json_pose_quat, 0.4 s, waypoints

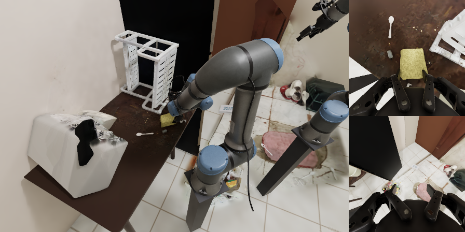R 372 -416 426, 47 0 -88, 1 -100 0, 88. L 423 354 37, 10 36 -93, 96 -28 -1, 62. Camera -300 661 905, 62 -27 -73, -39 -92 1
{"right": {"position": [0.372, -0.416, 0.426], "rotation": [0.000, -0.970, -0.006, -0.244], "gripper": 0.088}, "left": {"position": [0.423, 0.354, 0.037], "rotation": [0.117, -0.786, -0.587, -0.152], "gripper": 0.062}}

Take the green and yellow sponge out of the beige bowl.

{"left": {"position": [0.421, 0.348, 0.022], "rotation": [0.117, -0.786, -0.588, -0.150], "gripper": 0.080}}
